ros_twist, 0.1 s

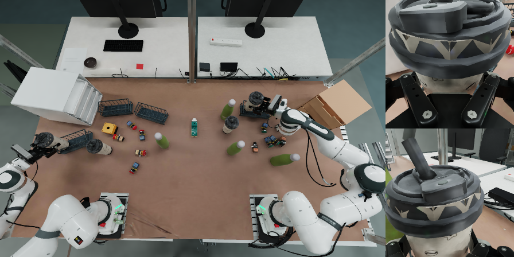R 704 -441 155, 55 75 -38, 80 -59 -1, 78. L 416 896 154, 79 -47 -39, -51 -86 1, 78. Camera 181 -8 1168, 30 -1 -95, 0 -100 1

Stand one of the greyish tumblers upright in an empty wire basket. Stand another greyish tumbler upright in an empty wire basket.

right_twist: {linear: {x: -0.011, y: -0.004, z: -0.008}, angular: {x: 0.00, y: 0.00, z: 0.00}}
right_gripper: {position: 0.042}
left_twist: {linear: {x: -0.021, y: -0.007, z: 0.001}, angular: {x: 0.00, y: 0.00, z: 0.00}}
left_gripper: {position: 0.088}
